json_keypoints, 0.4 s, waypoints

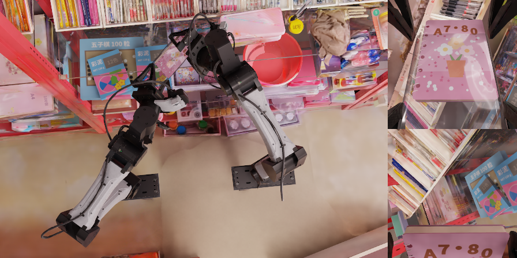R 351 6 363, 55 63 -55, -35 -42 -84, 98. L 275 78 357, 93 -29 -23, -34 -41 -84, 81. Camera -99 16 1636, 17 -2 -99, -9 -100 0
{"right": {"points": [284.7, -69.2, 428.6, 371.7, 30.9, 412.1, 330.1, -18.3, 313.7]}, "left": {"points": [164.3, 113.5, 385.3, 258.1, 57.4, 314.5, 292.8, 99.0, 399.7]}}

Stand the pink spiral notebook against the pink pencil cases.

{"right": {"points": [285.2, -69.3, 428.7, 371.7, 30.1, 411.3, 331.5, -17.3, 315.5]}, "left": {"points": [164.1, 113.1, 385.4, 260.5, 60.2, 320.9, 290.2, 95.7, 393.6]}}
